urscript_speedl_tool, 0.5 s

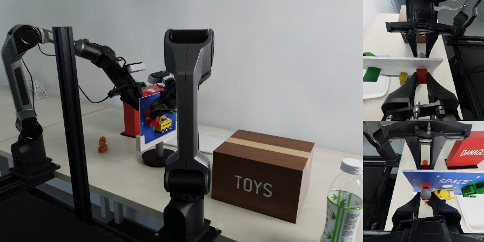R -82 292 961, -59 70 40, 55 0 83, 27. L -138 273 996, 60 69 -40, -56 1 -83, 23. Camera 491, 0 31 95, 100 0 0

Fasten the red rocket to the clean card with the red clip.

speedl(in_tool([0.014, 0.000, 0.011, 0.00, 0.00, 0.00]), a=5) # right
rq_move(255) # right
speedl(in_tool([0.000, 0.000, 0.000, 0.00, 0.00, 0.00]), a=5) # left
rq_move(255) # left
